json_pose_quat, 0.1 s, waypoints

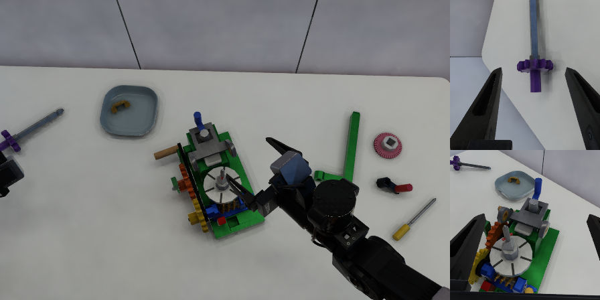R 319 -36 234, 69 68 -24, 70 -71 0, 96. L 368 472 104, 82 -10 -57, -56 -37 -74, 61. Camera 71 4 894, 38 1 -93, 3 -100 0
{"right": {"position": [0.319, -0.036, 0.234], "rotation": [0.236, -0.727, -0.298, -0.572], "gripper": 0.096}, "left": {"position": [0.368, 0.472, 0.104], "rotation": [0.220, -0.721, 0.514, -0.410], "gripper": 0.061}}

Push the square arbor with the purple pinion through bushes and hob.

{"right": {"position": [0.320, -0.036, 0.234], "rotation": [0.235, -0.727, -0.296, -0.573], "gripper": 0.097}, "left": {"position": [0.363, 0.484, 0.096], "rotation": [0.230, -0.723, 0.509, -0.407], "gripper": 0.060}}
